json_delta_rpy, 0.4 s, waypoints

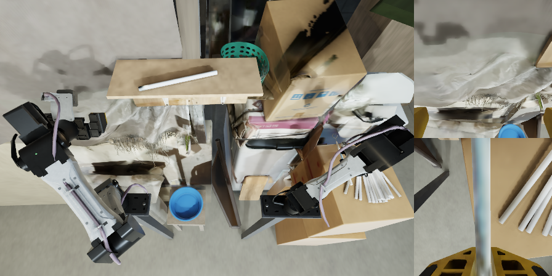R 155 -593 507, -2 -10 -100, 4 -99 10, 9. L 190 361 877, 82 1 -57, 2 -100 1, 94. Camera -179 -14 1461, 46 1 -89, 2 -100 -1

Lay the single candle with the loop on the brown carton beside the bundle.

{"right": {"position": {"x": -29.8, "y": -17.5, "z": -88.3}, "rotation": {"roll": 6.5, "pitch": -0.7, "yaw": 0.6}, "grip": 0.04}, "left": {"position": {"x": 0.1, "y": -0.1, "z": 0.2}, "rotation": {"roll": 0.0, "pitch": -0.1, "yaw": 0.0}}}
